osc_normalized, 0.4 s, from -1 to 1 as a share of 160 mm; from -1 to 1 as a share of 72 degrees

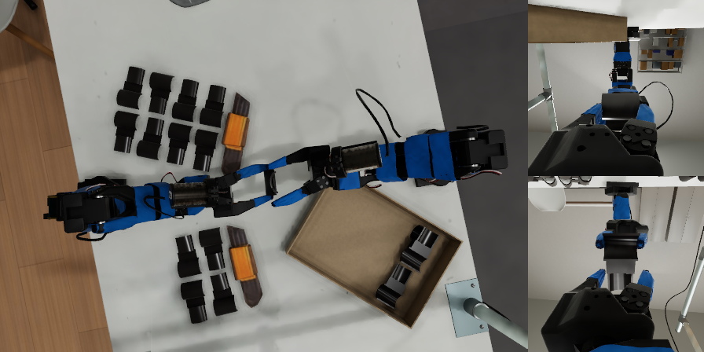R 4 -10 154, 4 100 2, -100 4 -1, 49. L -5 6 115, -4 -100 -2, 100 -4 1, 41. Camera 1 4 710, 2 0 -100, -14 -99 -1

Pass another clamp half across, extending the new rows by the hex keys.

[-0.061, -0.084, -0.016, -0.017, 0.001, 0.003, 0.14, -0.039, 0.086, -0.008, -0.004, 0.005, -0.003, 0.69]
